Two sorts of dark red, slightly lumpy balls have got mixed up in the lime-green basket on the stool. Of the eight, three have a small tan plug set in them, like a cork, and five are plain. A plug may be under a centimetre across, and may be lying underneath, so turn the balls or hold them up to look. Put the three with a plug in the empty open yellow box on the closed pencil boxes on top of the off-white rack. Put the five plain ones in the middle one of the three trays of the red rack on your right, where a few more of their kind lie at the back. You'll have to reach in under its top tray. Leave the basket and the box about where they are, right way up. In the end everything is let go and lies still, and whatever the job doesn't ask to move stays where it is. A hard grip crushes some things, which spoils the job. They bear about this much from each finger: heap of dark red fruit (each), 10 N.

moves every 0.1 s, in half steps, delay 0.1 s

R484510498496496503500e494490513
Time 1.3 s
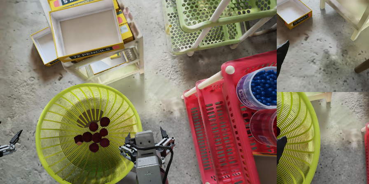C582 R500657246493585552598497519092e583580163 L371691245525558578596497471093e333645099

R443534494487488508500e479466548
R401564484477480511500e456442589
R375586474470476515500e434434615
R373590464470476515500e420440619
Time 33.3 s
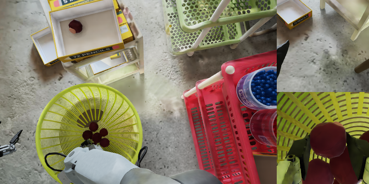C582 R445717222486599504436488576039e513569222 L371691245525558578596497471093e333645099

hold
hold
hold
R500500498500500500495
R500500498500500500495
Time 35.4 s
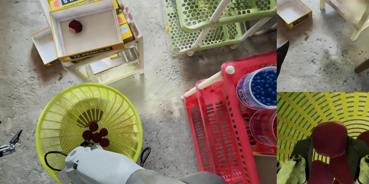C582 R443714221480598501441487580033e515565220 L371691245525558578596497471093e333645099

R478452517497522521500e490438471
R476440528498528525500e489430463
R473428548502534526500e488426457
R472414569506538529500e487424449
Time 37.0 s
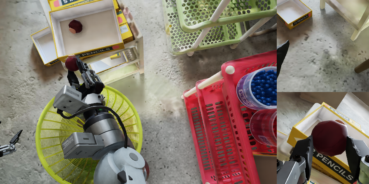C582 R455618292458529586572454552033e507521179 L371691245525558578596497471093e333645099

R517480508505506503500e497496492
R506496501
hold
hold
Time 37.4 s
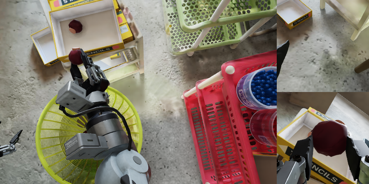C582 R457615293459527587574454549033e507521178 L371691245525558578596497471093e333645099

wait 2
R504502512500502500500e499504508
R506508542498510500500e502512526
R508520580492522503500e506528554
R501528607489528508500e509542574
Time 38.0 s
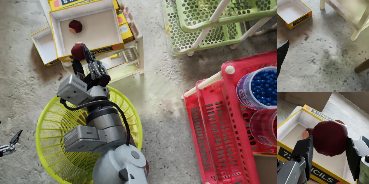C582 R459617301467530590578456544033e507524183 L371691245525558578596497471093e333645099

R499540619485534510500e511556589
R501554619480540513500e512570595
R497568606472540518500e514578593
R498578585469538521500e513582587
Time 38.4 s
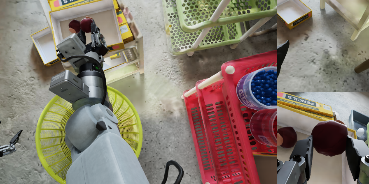C582 R461630323489543590591468526033e509535199 L371691245525558578596497471093e333645099

R499580565467536521500e511582575
R498576545468530519500e511576561
R496560529474522516500e509560545
R500538516483514511500e506538527
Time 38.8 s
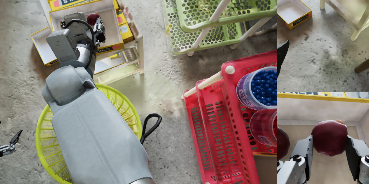C582 R462647332501562579598484511033e510548211 L371691245525558578596497471093e333645099

R499512508495506505500e504516512
R501502504
hold
hold
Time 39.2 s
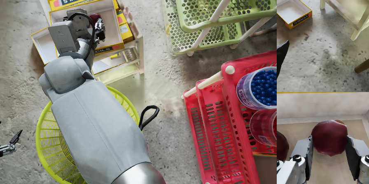C582 R462648333501564577599487509033e511552213 L371691245525558578596497471093e333645099

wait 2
R502500500500500500518
R500498500500500500518
R500500500500500500514e521514507
R500500500500500500505e521514507
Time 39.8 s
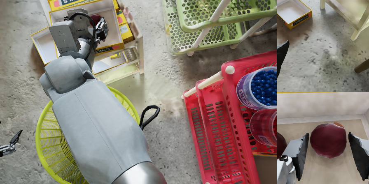C582 R462647333502563578599486509049e512552214 L371691245525558578596497471093e333645099

R500504498
hold
hold
hold
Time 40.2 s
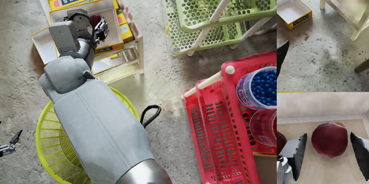C582 R462648333501564577599487509050e513554214 L371691245525558578596497471093e333645099

hold
hold
hold
hold
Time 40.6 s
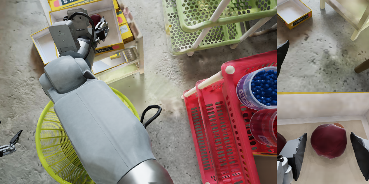C582 R462648333501564577599487509050e515552213 L371691245525558578596497471093e333645099

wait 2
R497492490498496500500e507490493
R487470466494482501500e524464470
R475438423488466502500e544430439
R472420375482458503500e561408406
R468420325474452504500e570404381
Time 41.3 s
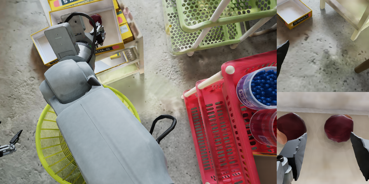C582 R457639318485570570595490530050e522543202 L371691245525558578596497471093e333645099

R471430284470448502500e573414364
R480444266470452502500e572432358
R487462271470460504500e564454369
R492476307474468504500e549472394
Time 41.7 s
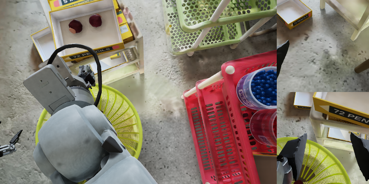C582 R450628273463582543579503561050e535529180 L371691245525558578596497471093e333645099

R498488377484480500500e531486433
R503496449494494499500e512494472
R502500488
hold
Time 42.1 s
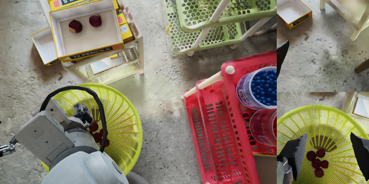C582 R450626257459585534574508567050e540527169 L371691245525558578596497471093e333645099

hold
hold
R502518500498500498500e497502510
R508568499489504494500e484510545
R513638492476508485500e464522588
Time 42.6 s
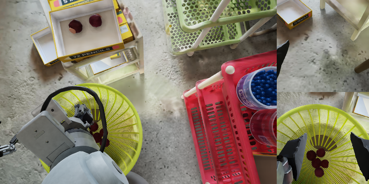C582 R451631257461586533574508566050e537529174 L371691245525558578596497471093e333645099

R518692473465508479500e447540623
R521724448460506474500e440564640
R523734422458506472500e434586643
R520722398458502472500e434600633
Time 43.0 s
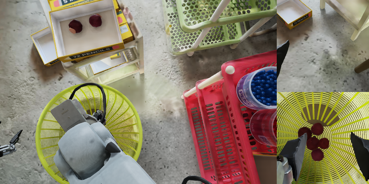C582 R456674248479597510580511559050e528539196 L371691245525558578596497471093e333645099

R516688390462500475500e441602610
R510642402471498482500e453588580
R504586433482498490500e470558547
R500536472493498497500e487526520
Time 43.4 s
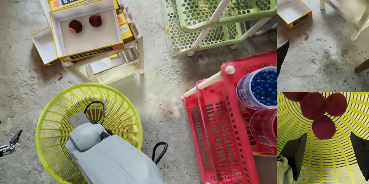C582 R459703228493599489581512557050e519554213 L371691245525558578596497471093e333645099

R500508498
hold
hold
hold
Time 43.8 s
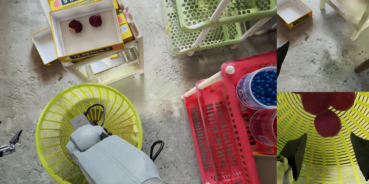C582 R459704228493599489581512558050e517558216 L371691245525558578596497471093e333645099

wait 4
R498528498e490520514
R497580490e477556534
R499594482e473568538
R502554484e485540522
R500514498
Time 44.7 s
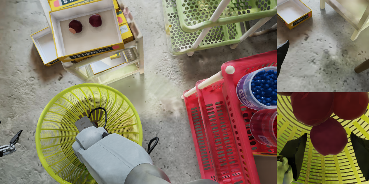C582 R458717226493599489581512558050e514565220 L371691245525558578596497471093e333645099

hold
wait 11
R500500502500502500495
R500500502500502500495
R498500502500500500492e523518503
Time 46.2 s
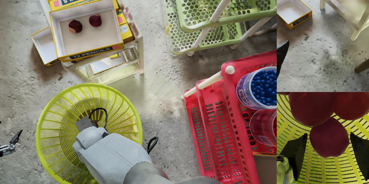C582 R459717226494599489581512558046e515566221 L371691245525558578596497471093e333645099

R498500502500500500492e523518503
R496500501500502502492
R496500499500500500492
R502500498498500498493
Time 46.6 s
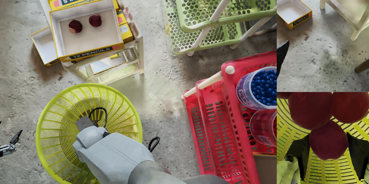C582 R458718227493599489581512557038e516567221 L371691245525558578596497471093e333645099

R502500500500500500495
hold
hold
hold
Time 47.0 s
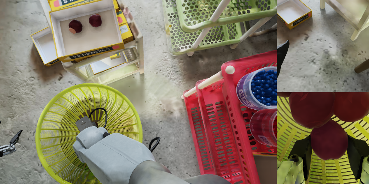C582 R458718227493599489581512557035e517567221 L371691245525558578596497471093e333645099

hold
R506488501502496498500e501488496
R522458501507490493500e503458481
R543418502516482486500e506416457
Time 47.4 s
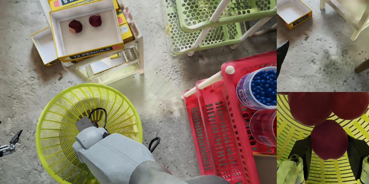C582 R460715227496599491580509560035e517562218 L371691245525558578596497471093e333645099

R562386497525474478500e509386434
R575368491530470473500e511374409
R587364483532468471500e513374393
R590370479534470471500e511386383
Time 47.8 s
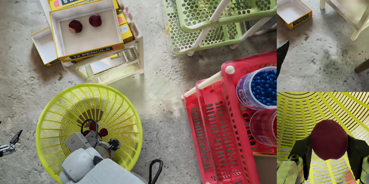C582 R476690227514598512566482573035e519543204 L371691245525558578596497471093e333645099

R584388478532474471500e510406387
R570414478525478476500e507432406
R542446484514486486500e505460437
R519478491505496493500e502484471
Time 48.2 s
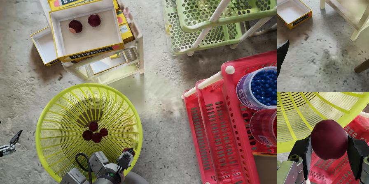C582 R489672224526591532550459576035e520528187 L371691245525558578596497471093e333645099

R506494499
hold
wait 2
R509498507502504502500e506500499
R538498523510514503500e524504497
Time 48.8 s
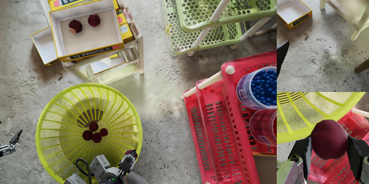C582 R490671225527591532550458576035e523527184 L371691245525558578596497471093e333645099

R581498543518530501500e546512495
R625500542522546501500e566520492
R660506531524556499500e581526488
R690514503521564495500e588534483
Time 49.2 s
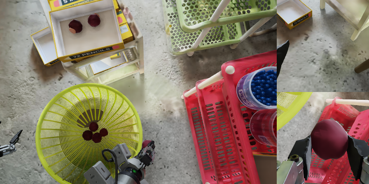C582 R514670234537585539569447550035e533530182 L371691245525558578596497471093e333645099

R704522468519568491500e590540481
R700526432514566488500e586542477
R680528405508560485500e577542477
R648526394502554486500e566540478
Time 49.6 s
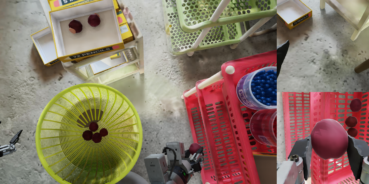C582 R554673224559576526577437509035e549538178 L371691245525558578596497471093e333645099

R607522404498542488500e548532483
R563514434499526492500e529520490
R526506472499510496500e512508496
R505502491
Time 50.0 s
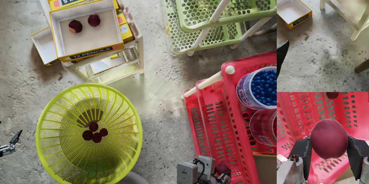C582 R569676211568572514573432494035e557543176 L371691245525558578596497471093e333645099

hold
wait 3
R508506497e497500507
R525520494495502497500e488504526
R551540491491502493500e474512554
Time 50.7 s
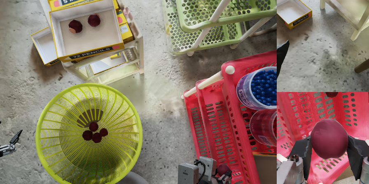C582 R571677210568572513573432494035e555544180 L371691245525558578596497471093e333645099

R577556491488502488500e459522583
R603562485485498482500e446538603
R620566489483492480500e438556614
R630566491481484479500e430574617
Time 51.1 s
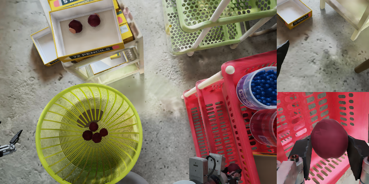C582 R589690208574566508566425503035e546551197 L371691245525558578596497471093e333645099

R630564503479476479500e424596616
R621562511475468483500e421612607
R605560525474462488500e420620590
R583560530473460492500e424624572
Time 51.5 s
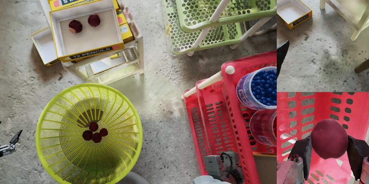C582 R611704211578560515555421528035e531571217 L371691245525558578596497471093e333645099

R558562534473460496500e431620554
R537556531473464498500e443604537
R520546523478472501500e457580522
R509528517488484502500e473548510
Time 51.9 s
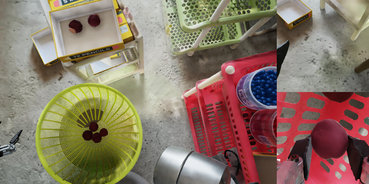C582 R618716216574564523545429554035e520590226 L371691245525558578596497471093e333645099

R505510507496494499500e488522504
R503502504
hold
hold
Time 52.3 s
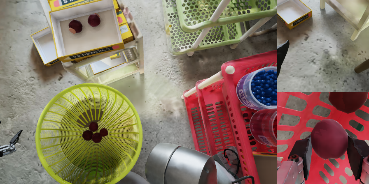C582 R619717217573564524543430556035e518595227 L371691245525558578596497471093e333645099

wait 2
R500500502500500500513
R500500500500500500513
R500500500500500500510e520486495
Re520486495
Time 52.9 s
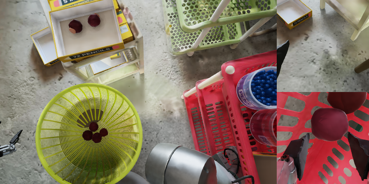C582 R619717217574564524542430557047e518594227 L371691245525558578596497471093e333645099

hold
hold
hold
R498494498502502500500e510488497
R497478492508510499500e521466491
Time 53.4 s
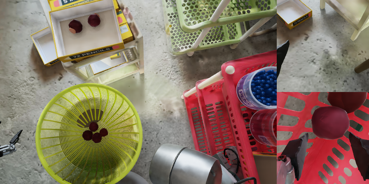C582 R619717217574563524543429556047e521591226 L371691245525558578596497471093e333645099

R489460483516522498500e534436483
R476444475524530499500e548410471
R456438472527536502500e560390453
R433436467527540506500e567380436
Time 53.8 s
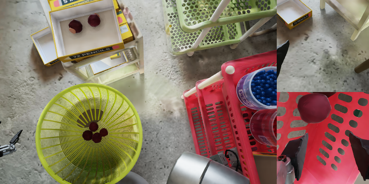C582 R616706213579559518551421535047e529576219 L371691245525558578596497471093e333645099

R407438475528538510500e573378417
R388440480524534515500e576386400
R374438492521528519500e575398388
R369436503519520521500e570414381
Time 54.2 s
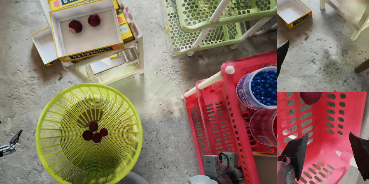C582 R596692208578562508562422507047e543556202 L371691245525558578596497471093e333645099

R374434510519512521500e564434382
R386436510517504520500e557454391
R407442512512500516500e547470406
R431454510510498513500e534482428
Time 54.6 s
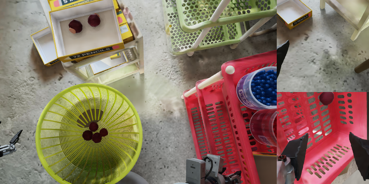C582 R575680209570571510571430495047e554544183 L371691245525558578596497471093e333645099

R457470510507496507500e520492457
R480486505e509498480
R494496501
hold
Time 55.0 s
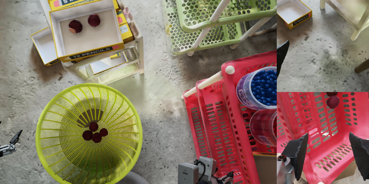C582 R570676210568572513573432494047e557543176 L371691245525558578596497471093e333645099

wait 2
R492502513502496502500e502500498
R466508541508486511500e498498498
R426514575511472523500e495492497
R389510601514458528500e491488495
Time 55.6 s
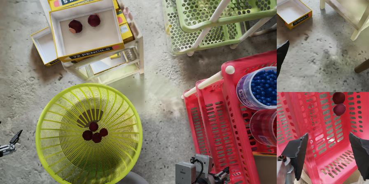C582 R562678218560577523579439499047e557542175 L371691245525558578596497471093e333645099

R357504612515448532500e489488496
R331496603513442536500e489486496
R318484583511438535500e487484492
R320476556508438529500e487486494
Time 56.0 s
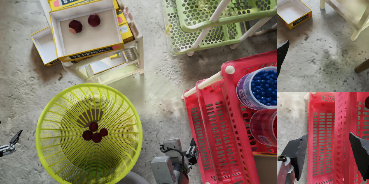C582 R527678240524584548587459529047e555540174 L371691245525558578596497471093e333645099

R333474530503440524500e489488496
R358476509501448518500e489488494
R394480497502460512500e491490495
R438488493501474506500e495494497
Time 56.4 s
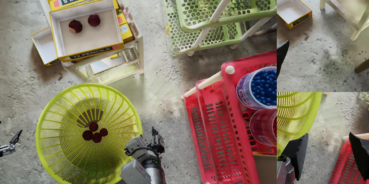C582 R497673243493585553575470559047e553537173 L371691245525558578596497471093e333645099

R475494498501490504500e497496496
R494496501
hold
hold
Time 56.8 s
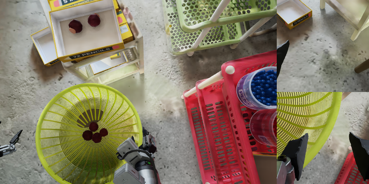C582 R494673243489584553573471562047e552537173 L371691245525558578596497471093e333645099

hold
R492506503497492496500e492498511
R469518513495474491500e471496539
R441538523489452483500e444500575
R418562520484434476500e420512605
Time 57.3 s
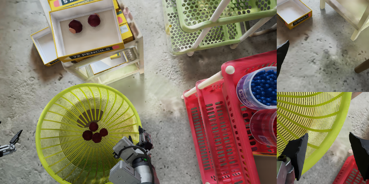C582 R487677244485587546558470576047e545537181 L371691245525558578596497471093e333645099

R402580510480422473500e404528621
R396594493476420471500e395548624
R400596480476426471500e394564617
R407588473478436473500e401570599
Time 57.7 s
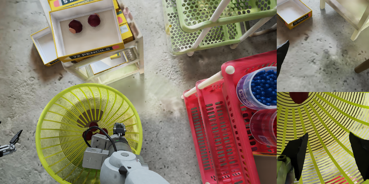C582 R467695241485597521501479598047e527544202 L371691245525558578596497471093e333645099

R422568475483450480500e420564574
R445542486490470489500e452544543
R477518497497490496500e480520517
R494504501
